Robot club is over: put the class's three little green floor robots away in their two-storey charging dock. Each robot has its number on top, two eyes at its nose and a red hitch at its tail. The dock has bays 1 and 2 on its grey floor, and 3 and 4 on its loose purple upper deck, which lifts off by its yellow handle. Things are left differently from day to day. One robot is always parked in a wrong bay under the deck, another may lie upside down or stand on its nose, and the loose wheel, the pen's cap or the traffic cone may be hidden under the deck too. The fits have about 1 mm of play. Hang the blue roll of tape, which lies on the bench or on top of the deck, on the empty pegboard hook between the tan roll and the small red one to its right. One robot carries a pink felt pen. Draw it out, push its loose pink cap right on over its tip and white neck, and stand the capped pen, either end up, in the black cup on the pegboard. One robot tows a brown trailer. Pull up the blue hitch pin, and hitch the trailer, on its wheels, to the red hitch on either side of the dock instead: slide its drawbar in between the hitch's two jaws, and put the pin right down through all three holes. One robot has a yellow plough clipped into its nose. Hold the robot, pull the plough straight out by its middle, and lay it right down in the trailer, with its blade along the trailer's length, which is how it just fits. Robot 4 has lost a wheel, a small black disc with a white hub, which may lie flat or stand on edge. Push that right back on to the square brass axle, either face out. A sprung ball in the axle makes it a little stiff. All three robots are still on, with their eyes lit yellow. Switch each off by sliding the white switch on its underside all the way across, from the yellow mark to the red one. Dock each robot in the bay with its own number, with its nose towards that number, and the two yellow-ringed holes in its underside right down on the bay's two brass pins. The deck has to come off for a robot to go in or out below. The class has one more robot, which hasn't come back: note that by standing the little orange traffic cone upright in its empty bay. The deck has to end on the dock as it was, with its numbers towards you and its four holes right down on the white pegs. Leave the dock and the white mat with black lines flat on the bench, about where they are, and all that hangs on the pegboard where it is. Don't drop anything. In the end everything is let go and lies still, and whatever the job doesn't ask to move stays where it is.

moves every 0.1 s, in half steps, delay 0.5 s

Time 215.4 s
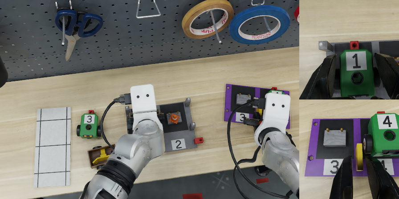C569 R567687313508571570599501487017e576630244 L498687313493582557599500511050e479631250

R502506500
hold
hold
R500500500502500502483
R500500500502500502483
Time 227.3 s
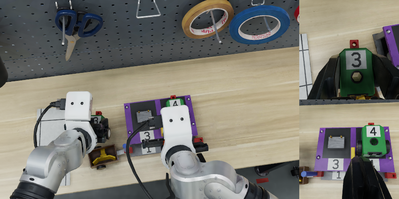C569 R511666298479570569598511519000e559635245 L474677305521579558598481492040e452625238

R516474482497488546500 L540448499515506461490
R518474482497488546500 L540448499515506461490
R520472482499488546500 L538448498514506463490
R520474482499488546500 L543448497515506461490
R522476484499490544500 L543448497513506461490
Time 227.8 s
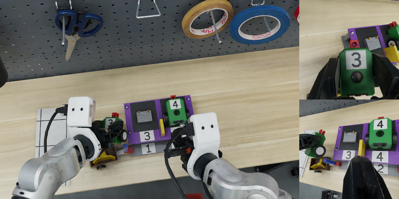C569 R513662292450559563586543528000e572633238 L484670302544567560588456485040e451626233

R526480485497490544500 L543450497513506459490
R528480483495490542500 L541450495513506459490
R530480483495490542500 L541450493513506459490
R530482483495490542500 L539450494513506461490
R530484483495490542500 L541450493513506461490
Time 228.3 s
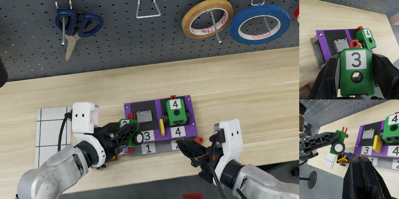C569 R515657287426539555562570536000e581630231 L493662299562549561573436477040e451627229

R530486483495490540500 L539452492512506463490
R528488485496492536500 L533458492510506467490
R523494489495494528500 L527464495509506473490
R510496497496498518500 L521472494507504477490
R498498502497500510500 L517478496504502480490
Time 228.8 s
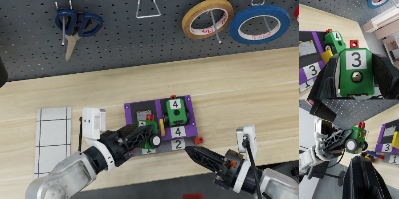C569 R518651283412513545532586539000e584627228 L503654297576526560552420469040e454630227

R491500505495500505500 L512480497504502482490
R491502505 L512480497504502484490
R493504505496500502500 L512482497504502486490
R493504505496500504500 L512480497506502487490
R495506505 L510482497504502486490
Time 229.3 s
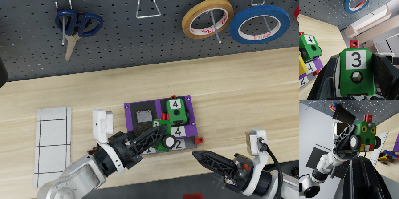C569 R519648281409495540512591539000e583628228 L509649295581509558536414463040e456632226

R500506502 L504486498503500490490
R506506501 L502490500501500494490
R508506501 L500490502
R508506501 L500490502
R508506501 L500490502
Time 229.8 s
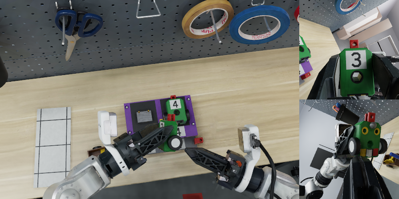C569 R516648282408493539509592539000e582629230 L511646294583502556528412461040e458633226

R506506501 L500490502
R506504501 L500492502
R504502500 L500494502
L500496500
hold
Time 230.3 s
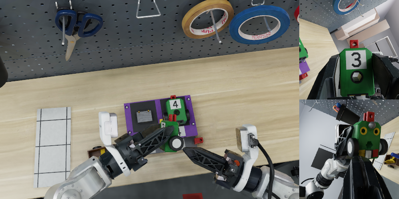C569 R516648282408493539509592538000e581629230 L511646294583501556527412461040e458633226

hold
hold
hold
R494500503
R487500507498500500500
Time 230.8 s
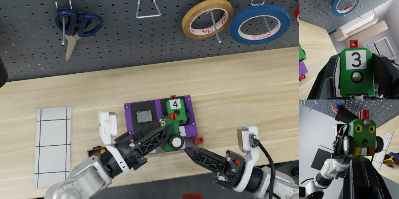C569 R517648282408493539509592537000e581629230 L512645294583499556526412461040e458633226

R481498510
R479496510496498502500
R483502508
R487510507
R489514505
R489514505
R491518505
R491518507
R494512503
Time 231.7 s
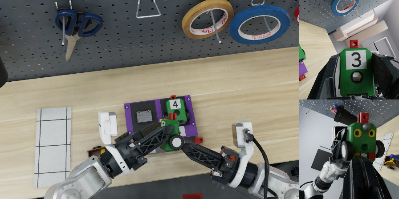C569 R514649284408494540509593535000e580630232 L511645294583499556526412461040e458633226

R494510501
R502504498 L502496498
R509500495 L502496498
R509498495 L502496498
R511500495
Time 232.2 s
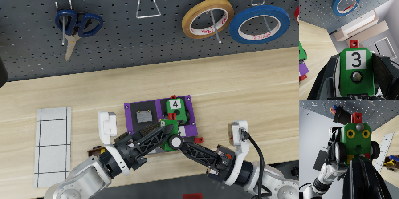C569 R513651285408492539507593535000e578631233 L511646294582500557527412461040e458633226

R509496495 L498502504
R513496493 L498504504
R513496493 L498504504
R511494493 L498502504
R504494496
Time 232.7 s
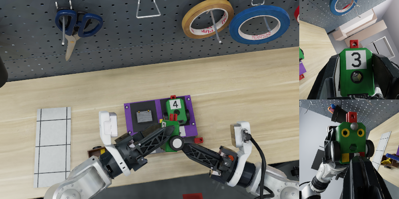C569 R515651285408495539509593535000e579631233 L512645294583499556525412460040e458633226

R500494498
R498496500
hold
hold
R508508503509502489540 L495508507496494514490
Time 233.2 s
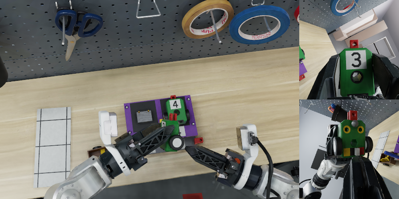C569 R517651283408495539510593535000e581630232 L512645294583499556526412461040e458633226

R516520504516502480540 L490516515493490527490
R524530505522504470540 L488518519492488537490
R526534505524504467525 L486520520489488539490
R527536507524504467512 L486520520489488539490
R525532507526504467500 L484520520489486541490
R527534507524504467500 L484522518489486541490
R527536507524506467500 L484520518489488541490
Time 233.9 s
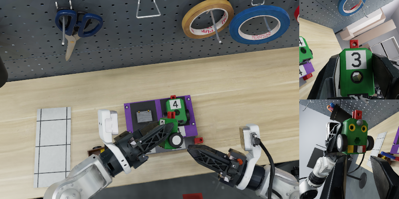C569 R519653284408498540515591540036e582629231 L511647296580509559536414465040e457633226

R527536507524504467500 L484522518487488541490
R528538505524504467500 L486524516487488541490
R528538503524504465500 L486526516487488541490
R530536505524504465500 L488524517487488539490
R528536505524504467500 L486526515487488541490
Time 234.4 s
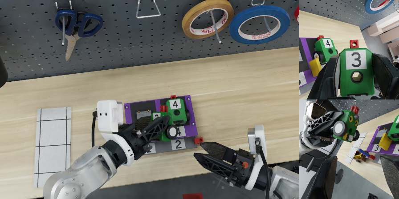C569 R525660285411512544537576554055e583628230 L507653301565539565566428478040e457631230

R530536505522504466500 L484528514485486541490
R530538503522504466500 L482528516485486543490
R528536503522502466500 L482526516487486543490
R528536503524502467500 L480528516487488543490
R526536503524502467500 L478528516487488543490
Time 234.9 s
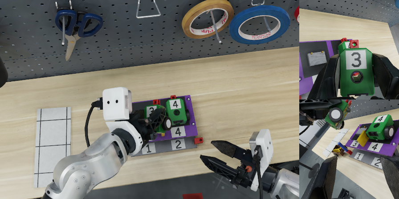C569 R530666286416523549553557563055e584627228 L505657305546559566584447489040e459631236

R526536501524504467500 L476528519487486545490
R526536501522504468500 L476524519489486543490
R518526498515502478500 L478518514492490531490
R512520497510500483500 L485520508495494522490
R508514497508500487500 L487518507498496516490
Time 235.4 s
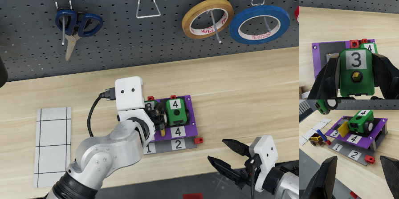C569 R536672288424533556565532569055e583628227 L502662309521575562596472501040e464630245

R508516497508500487500 L491518507501498512490
R506514499507500489500 L493514509503498510490
R506514497505500489500 L495512509503498510490
R506512499505500491500 L493512509503498510490
R504510498505498491500 L497510510501500508490
